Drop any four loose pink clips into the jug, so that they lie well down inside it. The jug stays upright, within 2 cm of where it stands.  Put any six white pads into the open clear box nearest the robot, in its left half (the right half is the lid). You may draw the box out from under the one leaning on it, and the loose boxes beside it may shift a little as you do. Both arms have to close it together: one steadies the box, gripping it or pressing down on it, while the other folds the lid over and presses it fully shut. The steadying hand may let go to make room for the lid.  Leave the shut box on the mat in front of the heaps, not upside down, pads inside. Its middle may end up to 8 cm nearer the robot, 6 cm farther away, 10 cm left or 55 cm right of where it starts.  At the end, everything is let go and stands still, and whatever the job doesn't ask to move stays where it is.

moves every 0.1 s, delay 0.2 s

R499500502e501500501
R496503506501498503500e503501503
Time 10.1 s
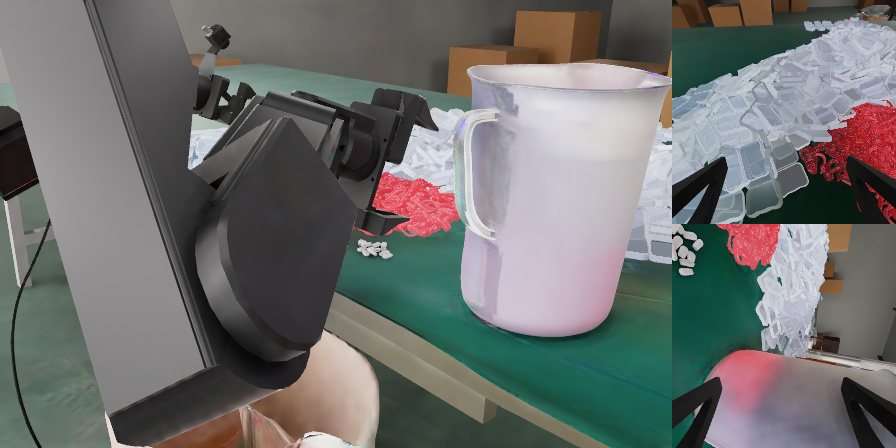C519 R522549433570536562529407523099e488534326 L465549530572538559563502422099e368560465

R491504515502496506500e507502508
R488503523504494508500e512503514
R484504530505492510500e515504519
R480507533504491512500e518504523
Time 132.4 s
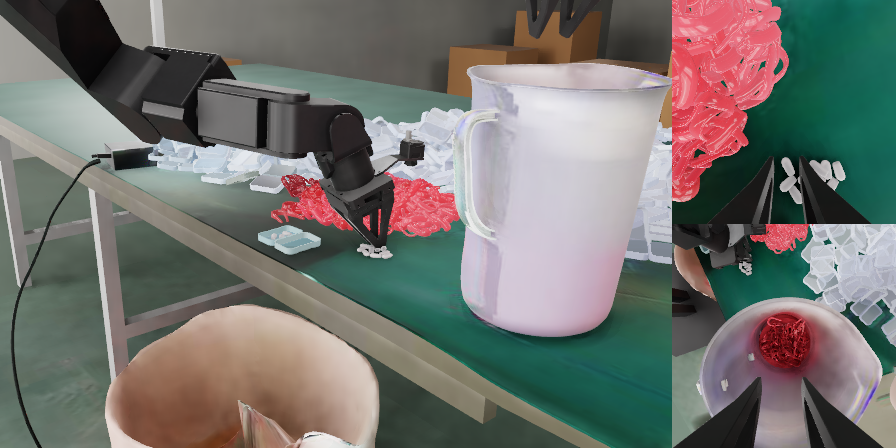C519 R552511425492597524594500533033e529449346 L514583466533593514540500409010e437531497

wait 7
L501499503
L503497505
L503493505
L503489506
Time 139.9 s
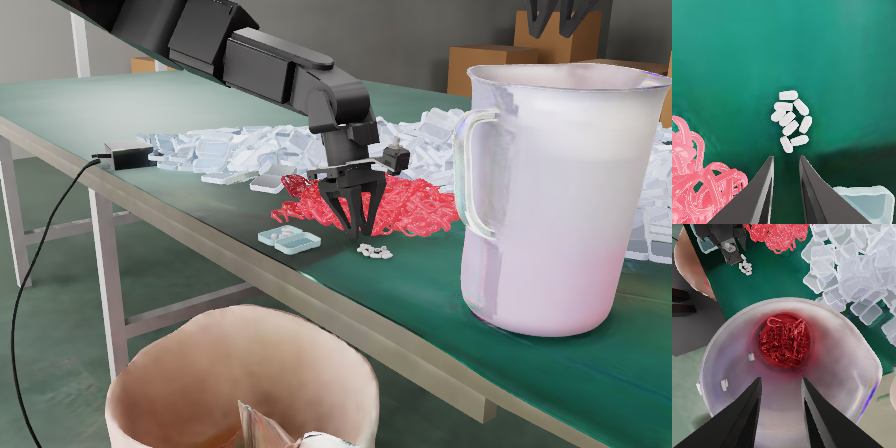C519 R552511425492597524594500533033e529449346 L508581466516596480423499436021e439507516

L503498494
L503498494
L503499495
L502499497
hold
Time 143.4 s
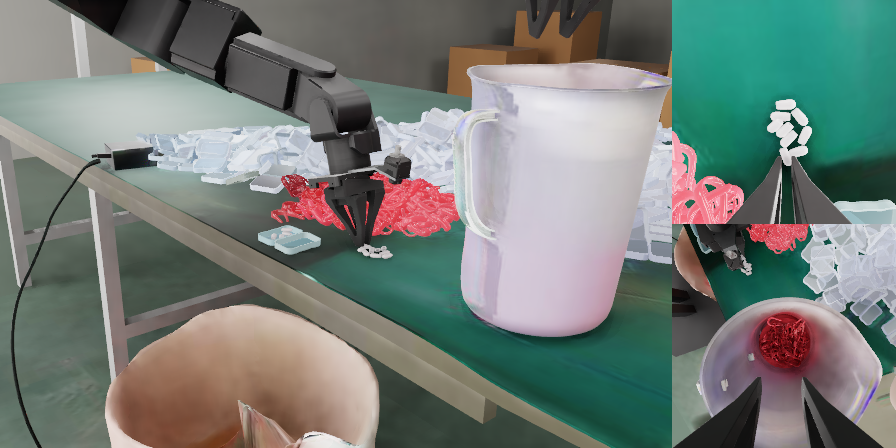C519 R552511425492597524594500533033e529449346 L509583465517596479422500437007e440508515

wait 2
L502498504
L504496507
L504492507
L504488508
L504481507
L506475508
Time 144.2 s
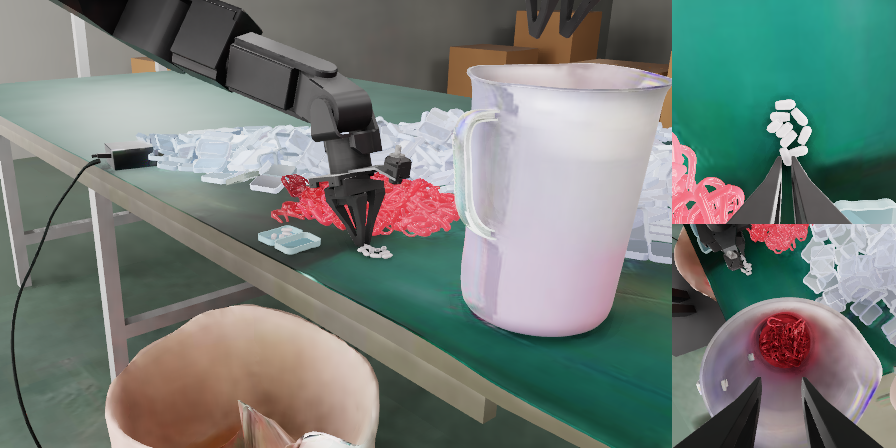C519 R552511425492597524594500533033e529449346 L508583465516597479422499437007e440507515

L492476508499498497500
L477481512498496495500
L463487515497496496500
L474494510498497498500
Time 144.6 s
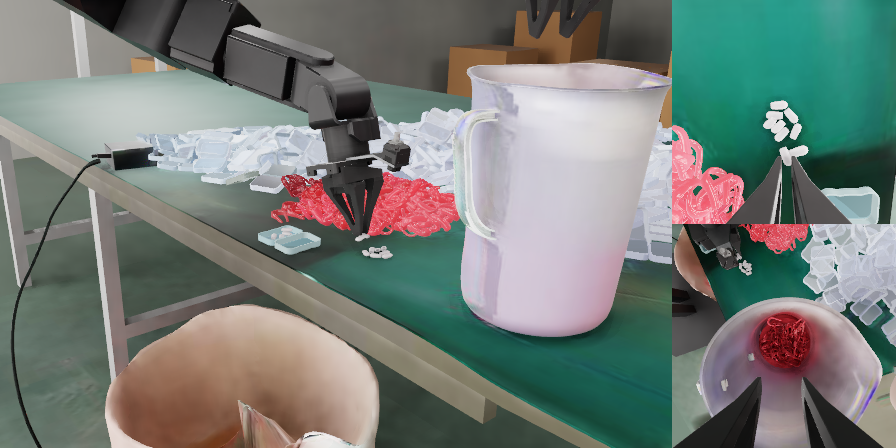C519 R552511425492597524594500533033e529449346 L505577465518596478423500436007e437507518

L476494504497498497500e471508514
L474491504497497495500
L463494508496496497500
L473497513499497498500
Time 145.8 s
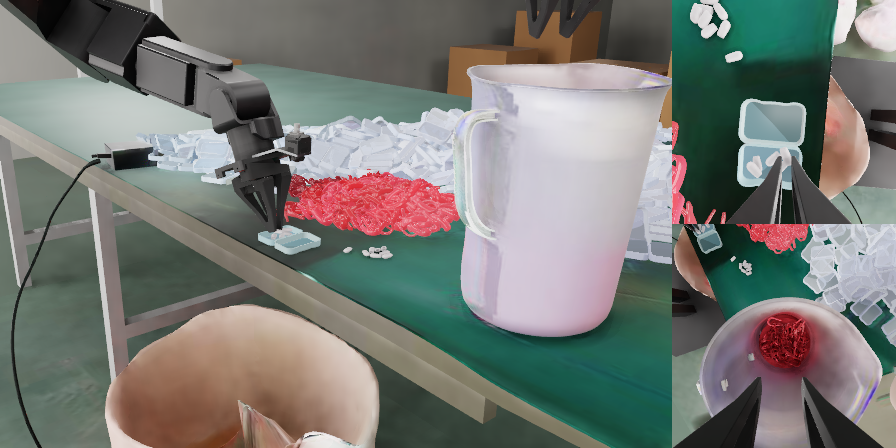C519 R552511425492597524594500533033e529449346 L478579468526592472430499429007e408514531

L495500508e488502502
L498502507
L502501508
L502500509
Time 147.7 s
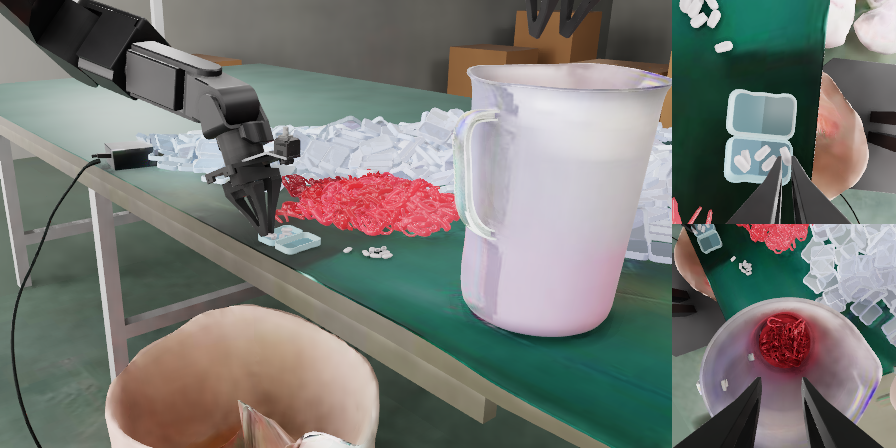C519 R552511425492597524594500533033e529449346 L476581469528592471430499428007e405515531

L501499505
L501499505
L501499505
L501499503
L501499501
hold
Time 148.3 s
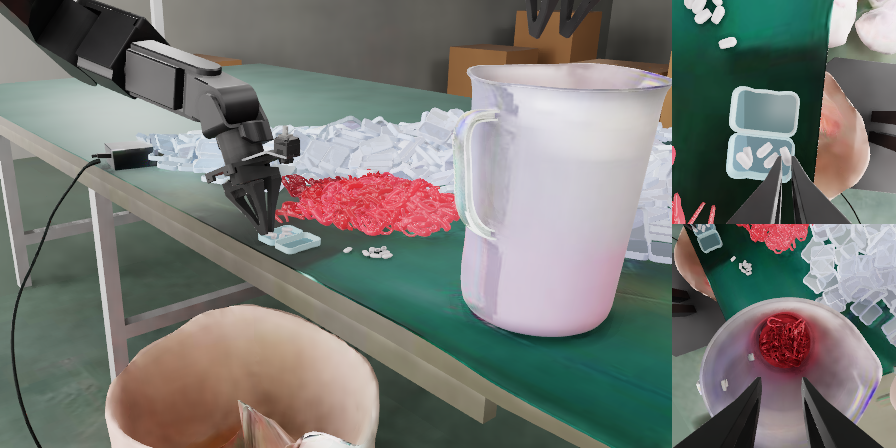C519 R552511425492597524594500533033e529449346 L476581470528592472431500428007e404515531

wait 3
L503495502
L505491504
L504492503
L500496500
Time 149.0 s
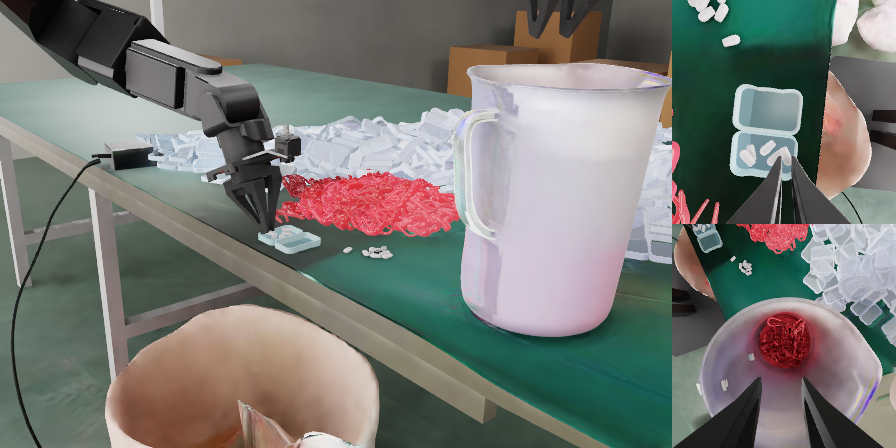C519 R552511425492597524594500533033e529449346 L477579472529592473431501428007e404514532

L497502497
L497505496
L497507496
L497506496
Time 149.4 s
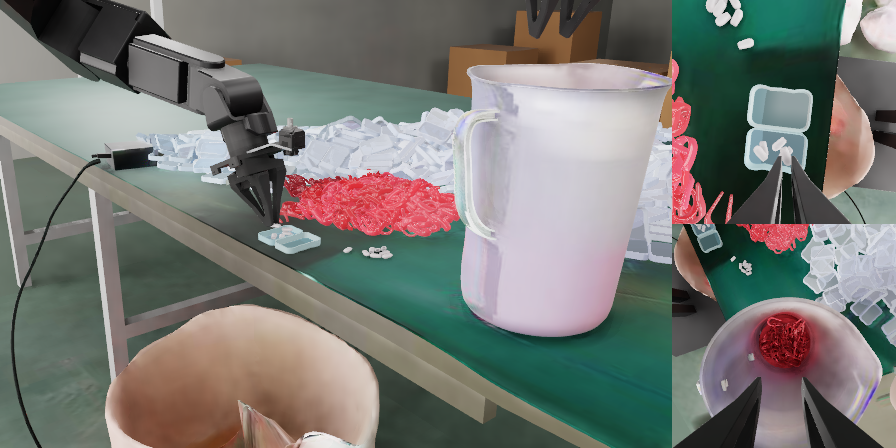C519 R552511425492597524594500533033e529449346 L478578472529592474431501427007e404513532

L497505495
L497504494
L497503494
L497503494
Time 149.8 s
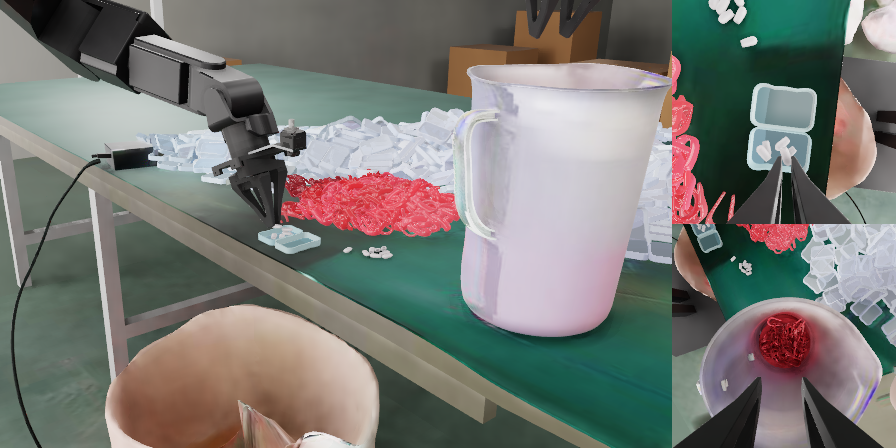C519 R552511425492597524594500533033e529449346 L478579473530592474432501427007e404513532

L497503494
L497503494
L497503494
L497503494
L498502495
L499501497
L500500498
L500500498
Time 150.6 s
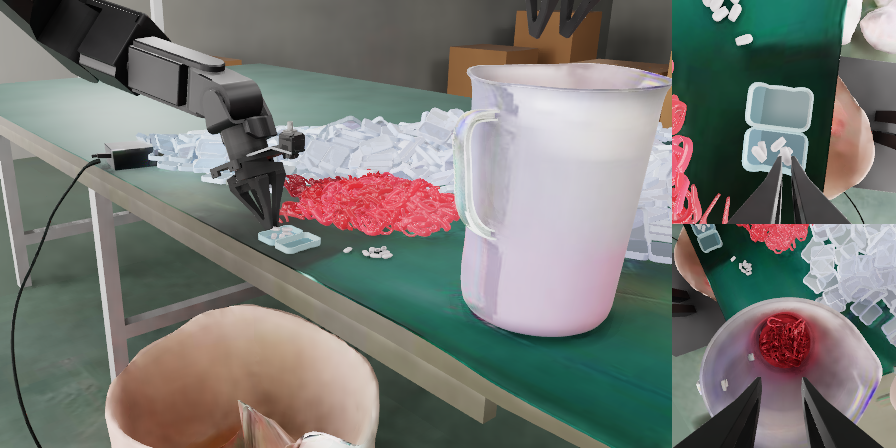C519 R552511425492597524594500533033e529449346 L477580472529592473432500427007e404514532

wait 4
L500500499500500500520
L500500499500500500520
L501496501500500500513
L503492502
L516488496501497501500
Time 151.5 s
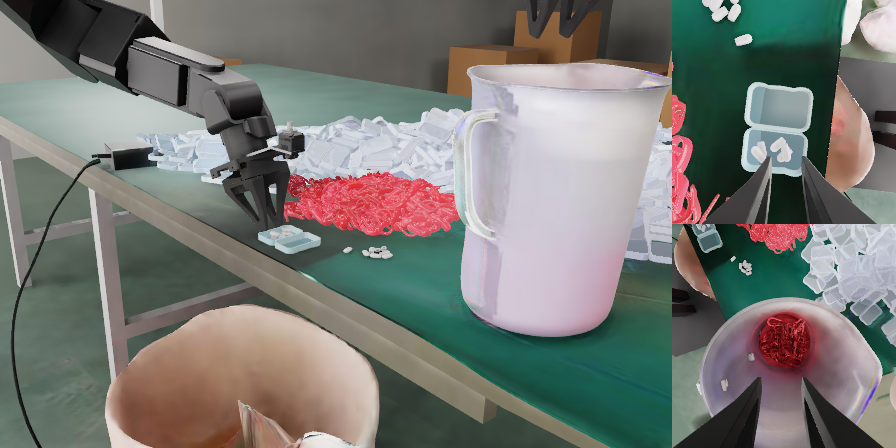C519 R552511425492597524594500533033e529449346 L477580472529592473432500427025e405514531

L529485489502494503500
L536482483501495501500
L537486482502495500500
L535494488503493502500
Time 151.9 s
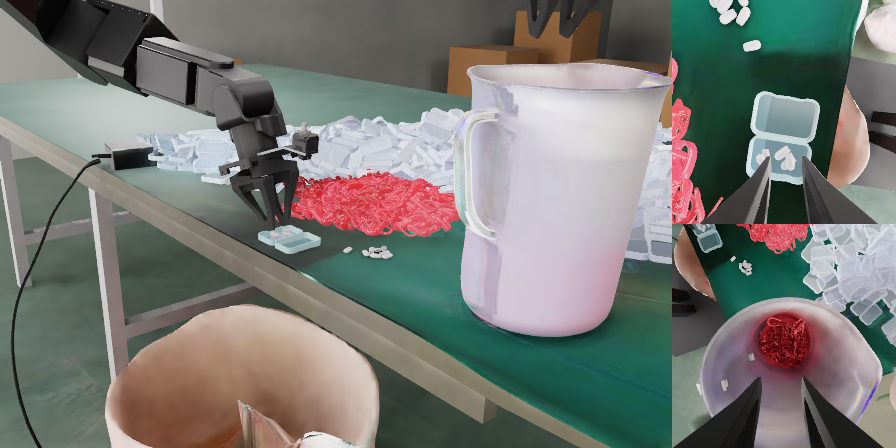C519 R552511425492597524594500533033e529449346 L484577468526594477436499423025e411515528

L534496489502494502500
L532496488502495502500
L526499493502495502500
L522501495502496501500e518503486
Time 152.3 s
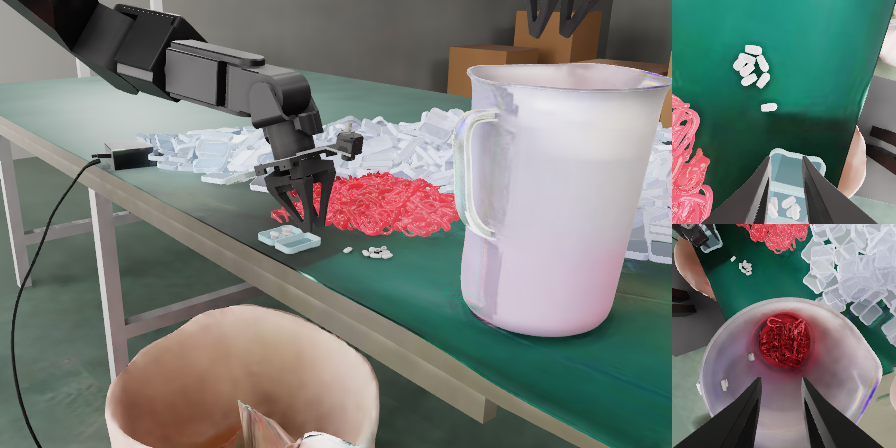C519 R552511425492597524594500533033e529449346 L495577463524595482443499418025e423517522

L518500496502496501500
L516499496501496501500
L511500495
L509499497
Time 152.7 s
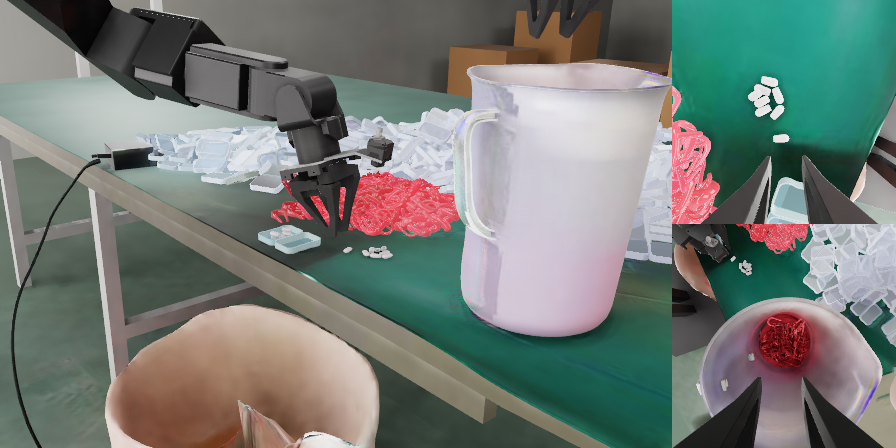C519 R552511425492597524594500533033e529449346 L501578461522596486447500415025e429518517

L506501499
L504503500
L502505499
L502507498
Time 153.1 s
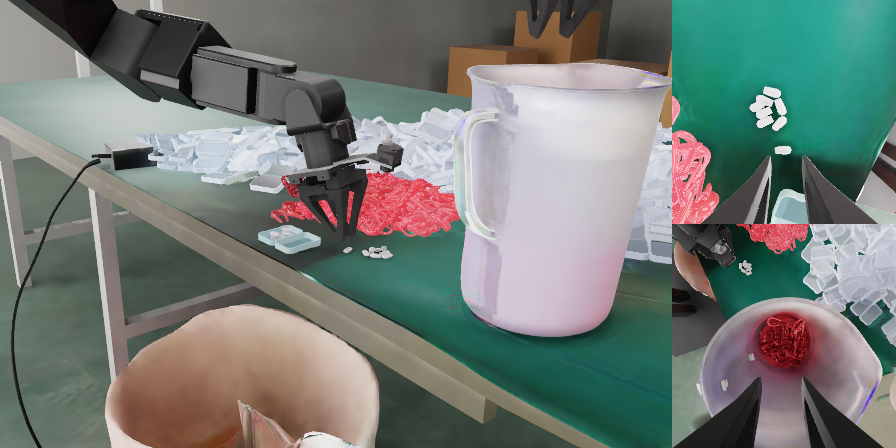C519 R552511425492597524594500533033e529449346 L503579461522597486448500414025e431518515

L501505497
L501501497
L501499497e504496500
L502499497
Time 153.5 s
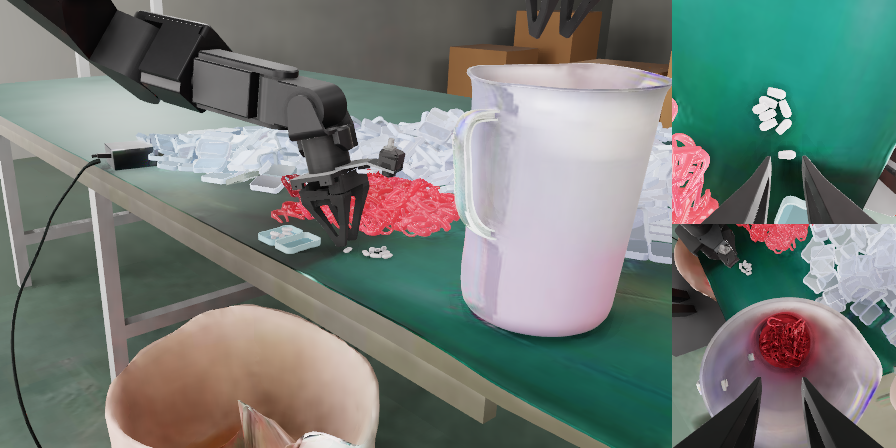C519 R552511425492597524594500533033e529449346 L503581461522596486449499414025e431519515

L501498498
L504495499
L504495499
L504495499
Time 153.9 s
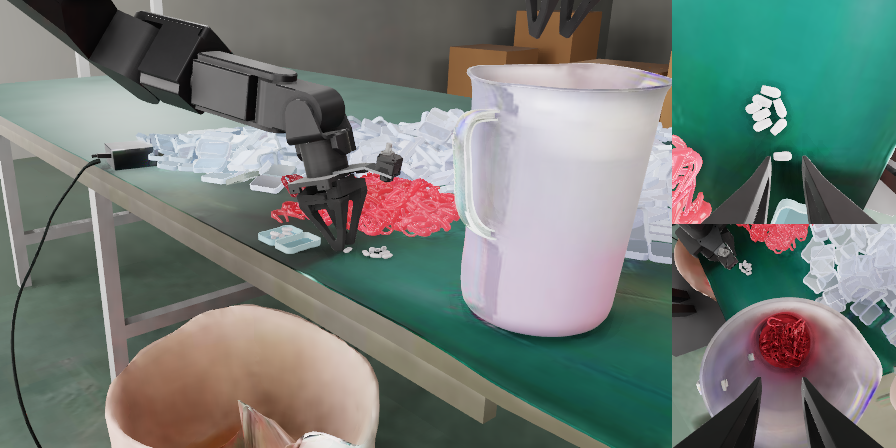C519 R552511425492597524594500533033e529449346 L502582461522597486448499414025e431519515

L504495499
L503496499
L501498499
hold
hold
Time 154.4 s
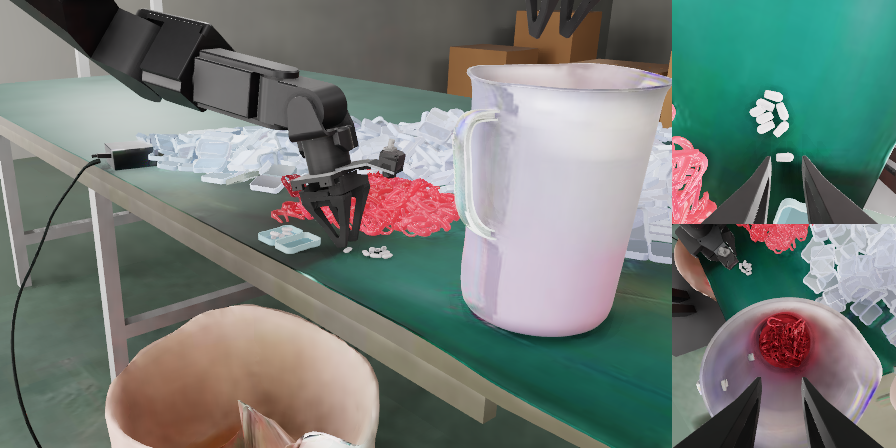C519 R552511425492597524594500533033e529449346 L503581460522596486448500415025e432518515

L500501499
L501503499
L501506500
L501509501
L500508501
L499506501
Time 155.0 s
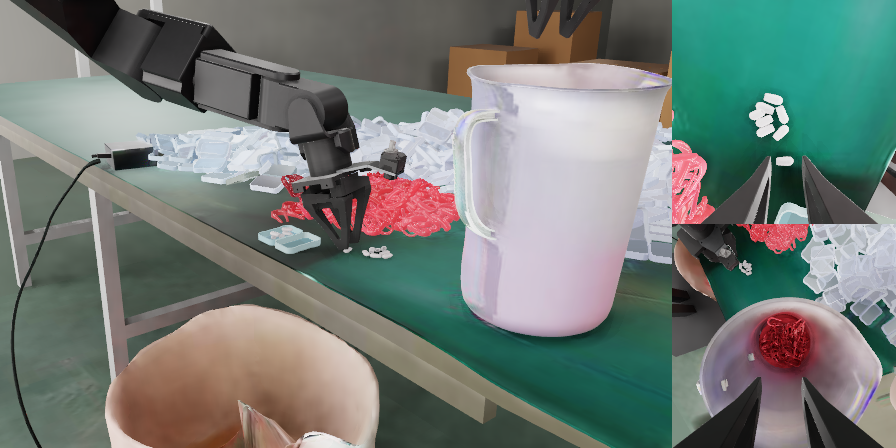C519 R552511425492597524594500533033e529449346 L504582460523596486448500414025e432518515

L499504499
L498503499
L498503499
L498503499
L498503499
L498503499
L498503499
L498503499
L499503499
hold
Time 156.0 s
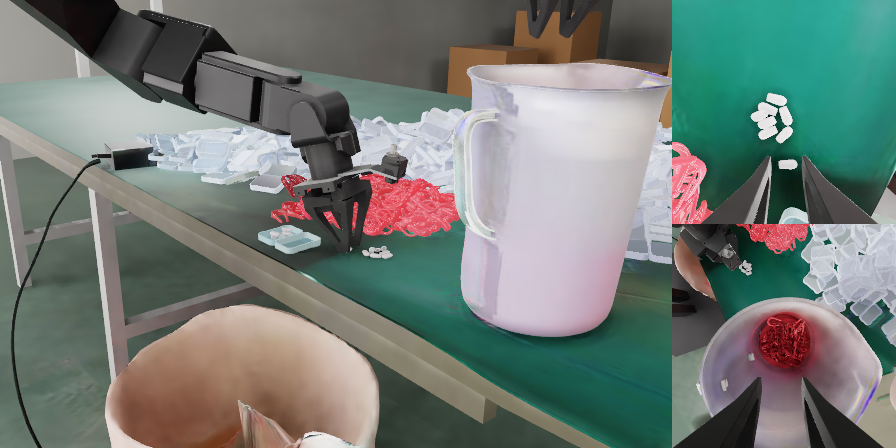C519 R552511425492597524594500533033e529449346 L504583461523596486448499414025e432518514

hold
hold
L500500500500499500484
L500500500500499500484
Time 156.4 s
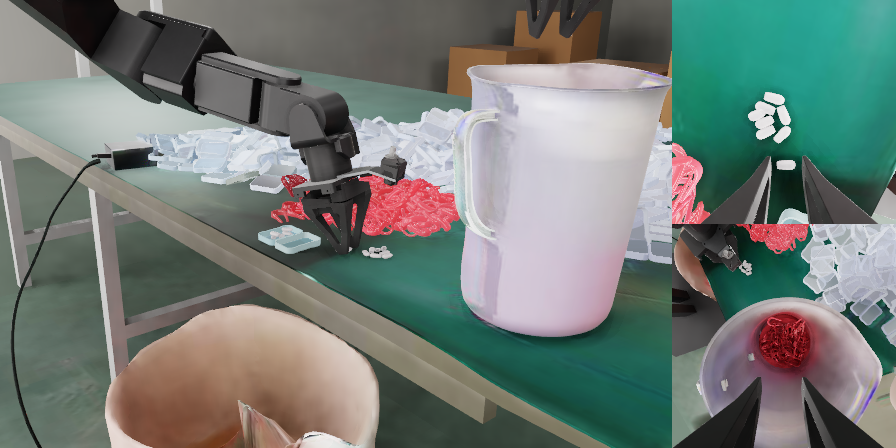C519 R552511425492597524594500533033e529449346 L504583460522596486448499414025e432519514

L499500499500500500492
hold
hold
hold
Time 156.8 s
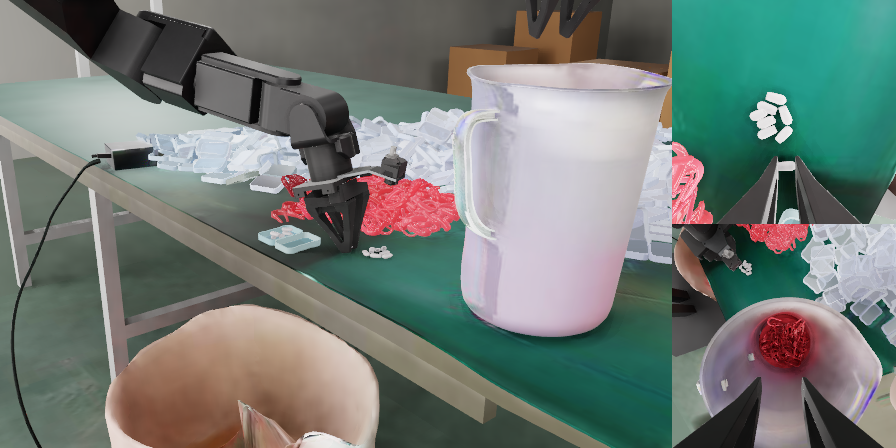C519 R552511425492597524594500533033e529449346 L504583461523596486449500414013e432519514

L499499499500500500505
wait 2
L501498501
L503496503
L503492503
L503487502
L503482502
L504476502
L493476510498503496500
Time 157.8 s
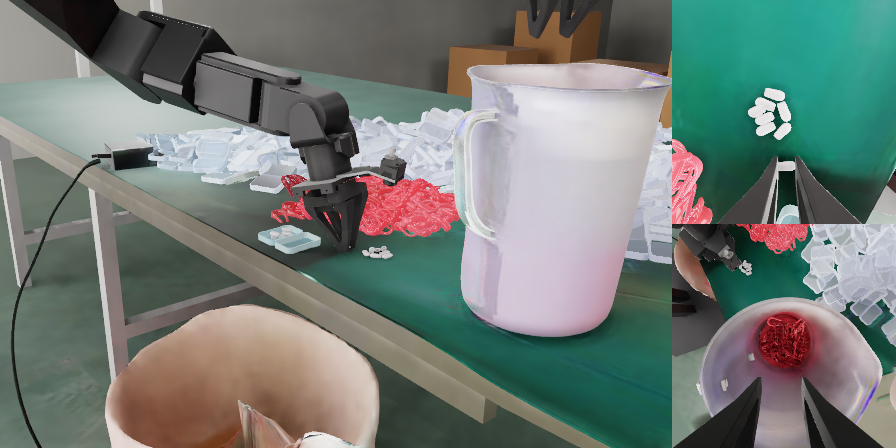C519 R552511425492597524594500533033e529449346 L503582461520597487449499414013e431518515

L480481517497506494500
L478490522498504496500
L477495522498503497500
L478494513497506495500
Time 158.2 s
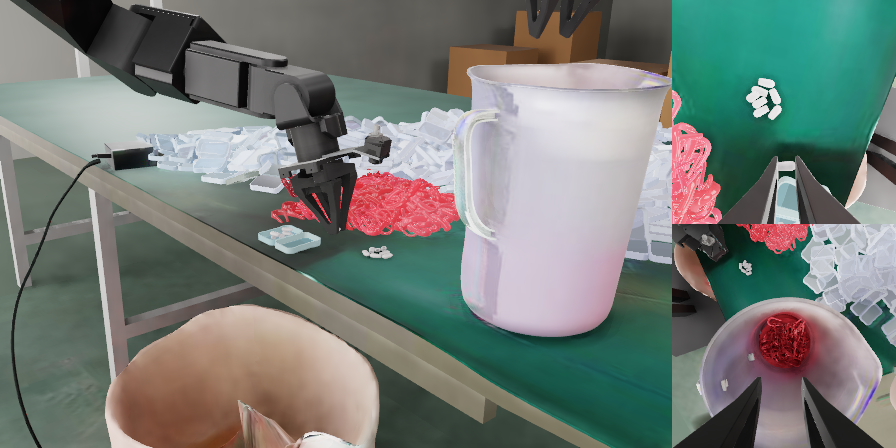C519 R552511425492597524594500533033e529449346 L497577466524596484444500417013e426516520

L478494511497505496500
L479502516498503498500
L483503512498503497500
L486503509499502498500
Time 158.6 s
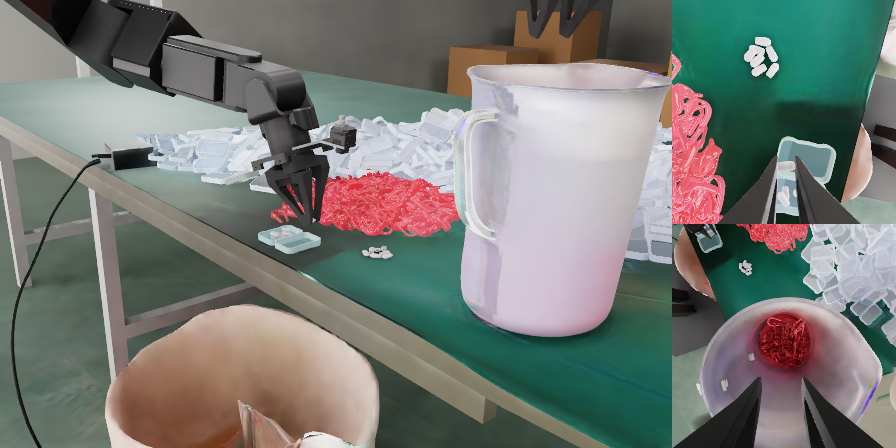C519 R552511425492597524594500533033e529449346 L489577469528593477437499422013e416514527

L487502508499502499500
L491501507
L491501507500501498500
L492501506e487502503
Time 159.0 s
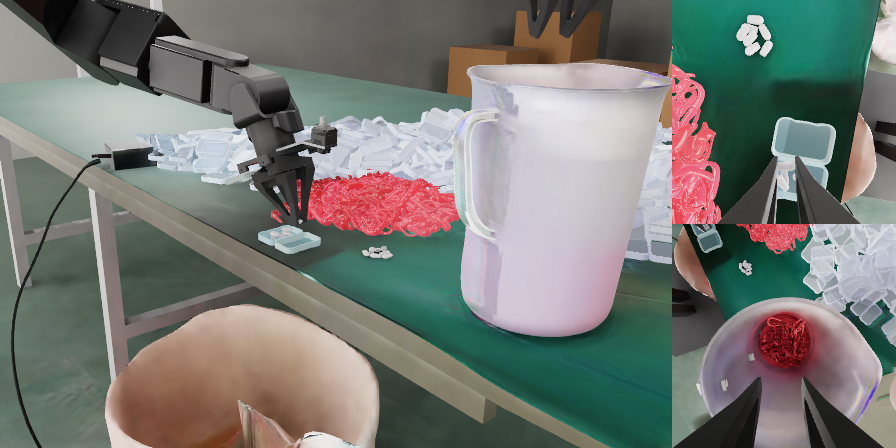C519 R552511425492597524594500533033e529449346 L486578472530592475436500424013e411514529

L492504504
L497505502
L500503505
L501501505
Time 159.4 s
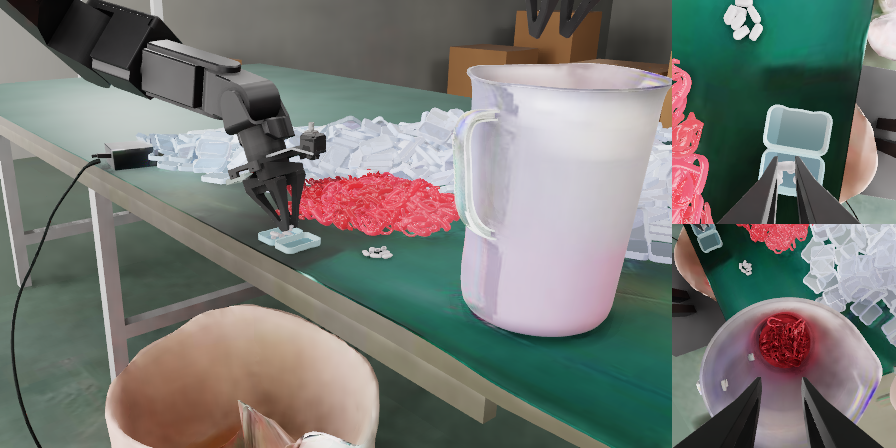C519 R552511425492597524594500533033e529449346 L483580471529592474434500425013e409515529

L500501505
L500501505
L500501505
L500500506
L500500505
L500500505
L500500505
L500500505
L500500504
L500500504
L501499504
L500499503
L500499503
L500499503
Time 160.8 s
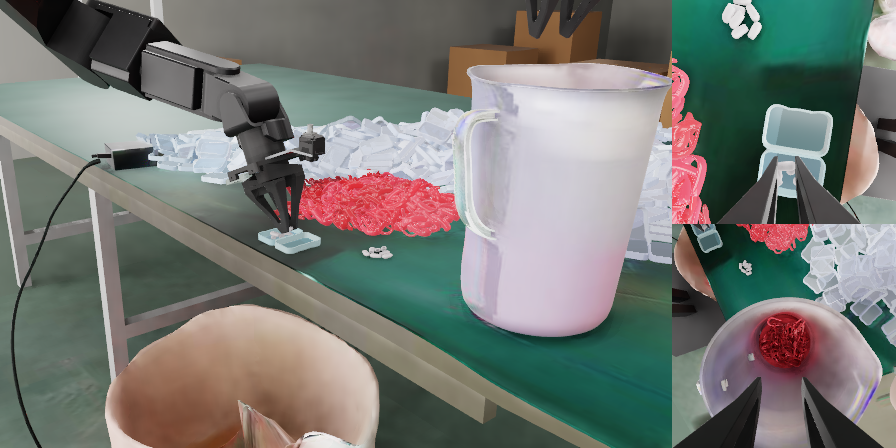C519 R552511425492597524594500533033e529449346 L483580472530592474434500425013e408515529

L501499503
L500499503
L501499503
L501499503
L501499502
L501499502
L501499503
L501499502
L501499502
L501499502
L501499502500500500540
L501499503500500500540
L503496504500500500540
L505492506500500500528
L502490505495502495516
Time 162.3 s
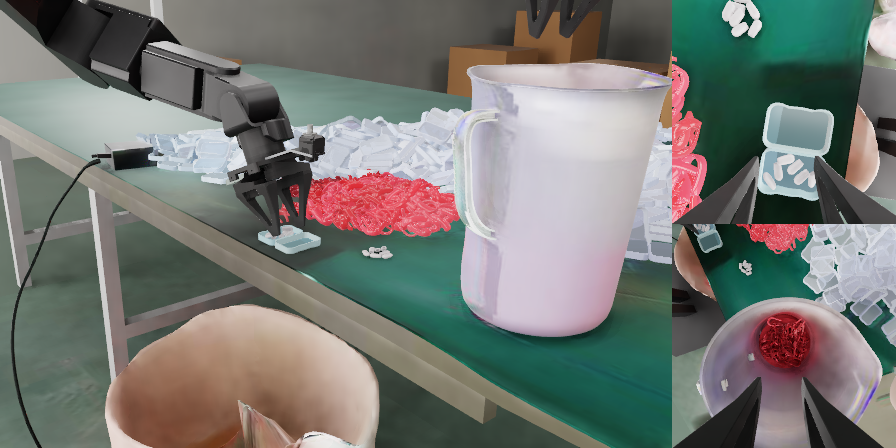C519 R552511425492597524594500533033e529449346 L483581472529592474434500425057e408515530

L501489505491504490506
L495495509491503490500
L493499507491503491500
L491503502490504492500
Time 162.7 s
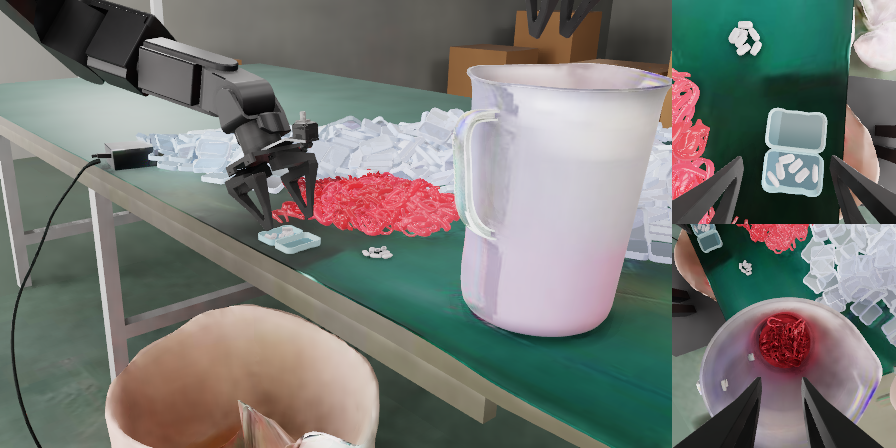C519 R552511425492597524594500533033e529449346 L483577473539583460429499429072e403514532

L492504503491504491500
L494506505491503491500
L495507505490503491500
L497510505495501496500
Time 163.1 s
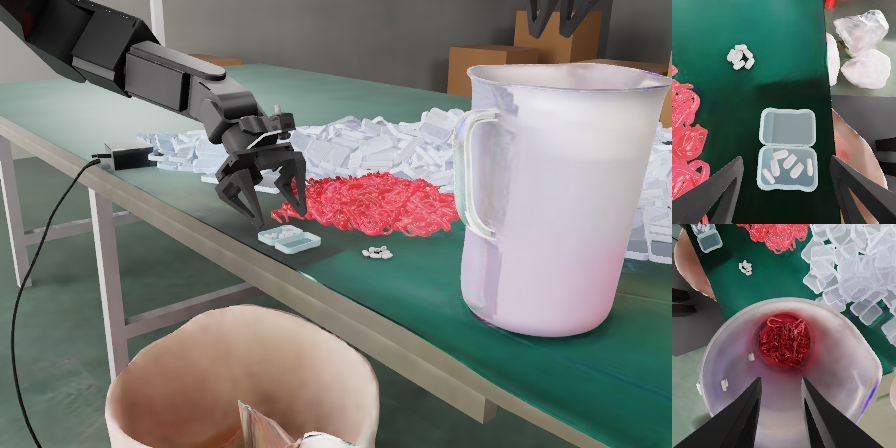C519 R552511425492597524594500533033e529449346 L481577472546571446424500435072e397514533

L499511506
L501508501
L500508499
L499507497
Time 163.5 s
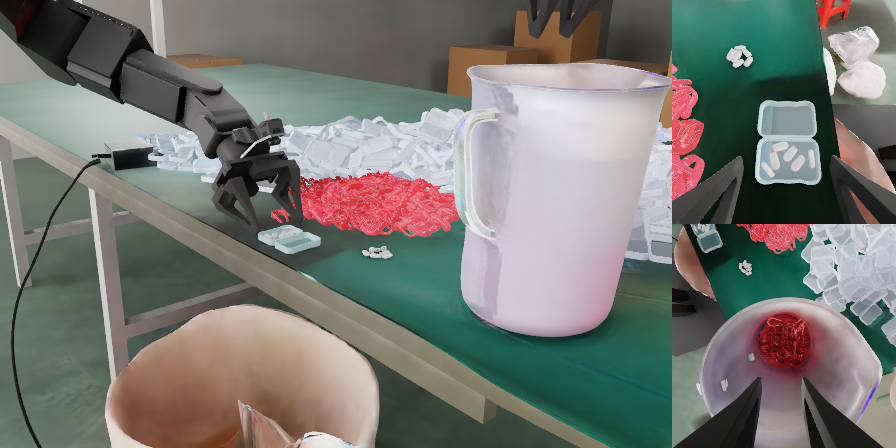C519 R552511425492597524594500533033e529449346 L480580474549567444424500435072e395515533

L500504497
L501501496
L501500495
L501500495
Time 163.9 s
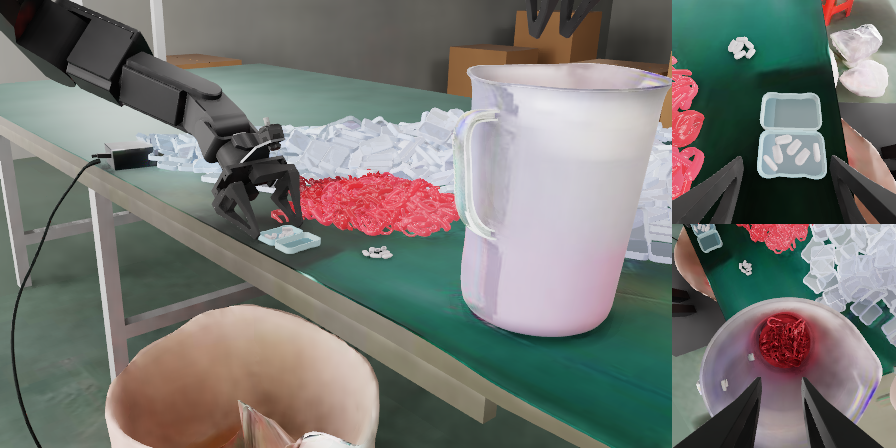C519 R552511425492597524594500533033e529449346 L480582475549567444425500434072e395515533

L501500495
L501500495
L501500495
L501500495
L501500495
L501500496
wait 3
